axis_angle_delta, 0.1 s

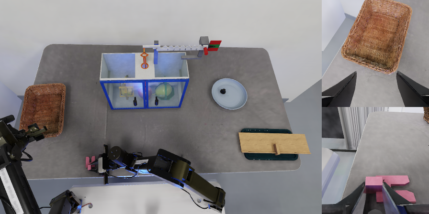R 159 247 13, -8 91 -40, 100 8 -1, 21. L 254 435 251, 57 26 -78, 42 -91 0, 53. Camera 7 -18 1002, 42 -6 -91, -3 -100 5

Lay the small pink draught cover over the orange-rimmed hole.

right position: 0.0 0.0 0.3; rotation: 0.95 -0.25 0.17 0.3; gripper: 0.0
left rotation: 0.84 -0.43 0.34 0.1; gripper: 5.3
